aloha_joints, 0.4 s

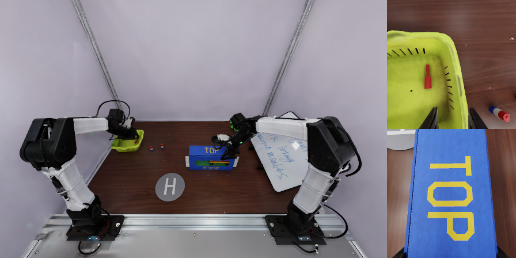R joints 27 101 73 -45 -31 -57, 301 -149 107, 0 57 -82, 100 -1 -1, 75. L joints 1 102 69 -24 11 1, 445 375 94, 54 -19 -82, -10 -98 16, 34. Camera -171 0 651, 78 1 -63, 0 -100 -1
[0.020, 1.785, 1.210, -0.422, 0.201, 0.021, 0.36, 0.480, 1.768, 1.282, -0.779, -0.539, -0.990, 0.80]

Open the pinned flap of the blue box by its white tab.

[-0.099, 1.698, 1.220, -0.530, 0.282, 0.179, 0.31, 0.480, 1.768, 1.282, -0.779, -0.539, -0.990, 0.74]
